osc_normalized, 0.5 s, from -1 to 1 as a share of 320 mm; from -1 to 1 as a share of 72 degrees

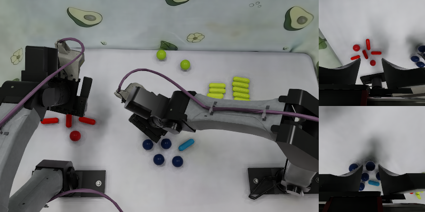R 161 59 31, 24 31 -92, 79 -61 0, 52. L 208 288 104, 41 -11 -90, -26 -97 -1, 70. Camera -52 54 819, 33 -1 -94, -1 -100 0

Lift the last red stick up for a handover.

[0.038, -0.172, 0.132, -0.040, 0.037, -0.235, -0.24, 0.000, 0.000, 0.000, 0.000, 0.000, 0.000, -0.63]
